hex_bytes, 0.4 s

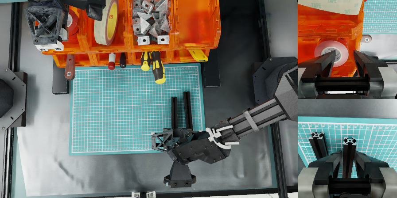R 78 784 27, 1 97 23, -100 2 -4, 19. L -197 508 251, -1 100 0, 4 0 -100, 33. Camera 810, -1 98 18, 100 1 0

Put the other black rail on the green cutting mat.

7FD8017F48048018197717FE7FF8107FC7F97FDFFF
